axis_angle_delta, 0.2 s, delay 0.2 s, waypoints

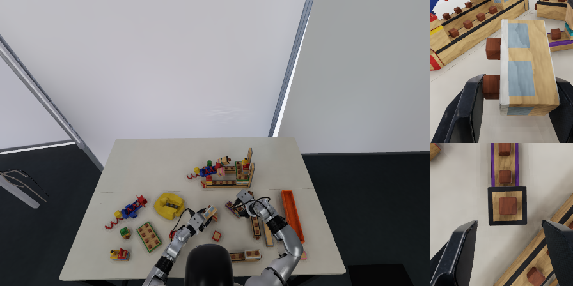R 358 -157 82, 36 33 -87, 66 -75 0, 47. L 355 9 65, 72 -65 -25, -69 -69 -22, 43. Camera -64 -9 1015, 67 -3 -74, -4 -100 0

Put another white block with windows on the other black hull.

right position: 0.0 0.0 0.0; rotation: -0.09 0.37 0.93 0.6; gripper: 4.8
left position: -4.8 -7.0 1.6; rotation: 0.11 -0.54 -0.83 36.8; gripper: 3.0
